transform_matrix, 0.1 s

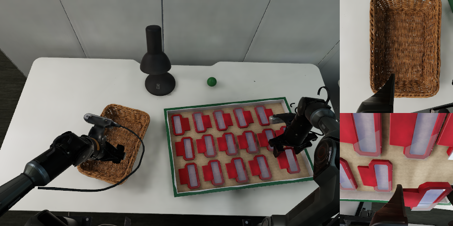R 265 -426 93, -31 -3 -95, 16 -99 -2, 70. L 235 200 177, 31 -8 -95, -26 -97 -1, 89. Camera 0 0 889, 46 0 -89, 2 -100 1
right matrix: 0.938 0.160 -0.308 0.265 0.157 -0.987 -0.034 -0.426 -0.309 -0.017 -0.951 0.093; gripper: 0.070
left matrix: 0.914 -0.258 0.314 0.235 -0.247 -0.966 -0.075 0.200 0.323 -0.008 -0.947 0.177; gripper: 0.089

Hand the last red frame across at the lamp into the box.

right matrix: 0.934 0.159 -0.321 0.266 0.155 -0.987 -0.039 -0.427 -0.323 -0.014 -0.946 0.087; gripper: 0.059
left matrix: 0.913 -0.259 0.314 0.235 -0.248 -0.966 -0.076 0.200 0.323 -0.009 -0.946 0.177; gripper: 0.090
